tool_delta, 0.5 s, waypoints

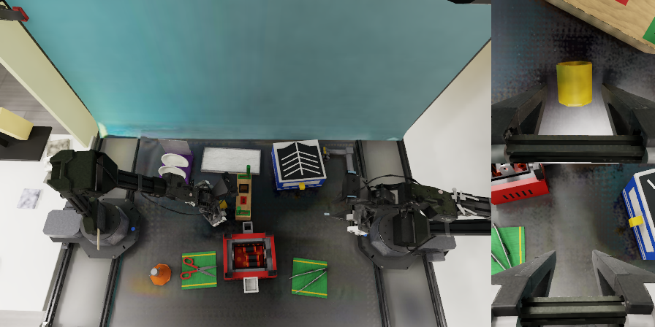R 261 819 258, -57 82 8, 15 1 99, 35. L -90 1019 329, 30 94 15, 44 0 -90, 55. Camera 1034, 1 90 44, 100 -1 0

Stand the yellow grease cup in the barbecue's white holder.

R500500500500500500501 L506501500500501500460
